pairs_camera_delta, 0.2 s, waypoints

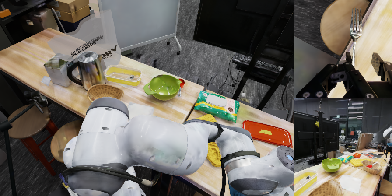R 362 381 713, 2 68 73, 13 -73 67, 40. Camera 860, 0 -69 -73

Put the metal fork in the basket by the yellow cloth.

position x=+8 y=+3 z=+3 rotation rx=-0.9 ry=-0.1 rz=+1.1 grip=-1
